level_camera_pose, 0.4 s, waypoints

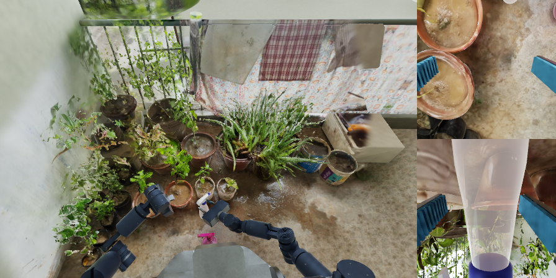R -47 1305 595, -61 49 62, -72 0 -70, 67. L -245 1156 529, 8 97 23, 48 17 -86, 92. Camera 1458, -1 75 66, 100 2 0
R488826399439549562428500430067 L439789382508597523548517414092

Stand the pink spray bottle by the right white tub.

R489825397439549563428500430079 L440790381508597523548517414092
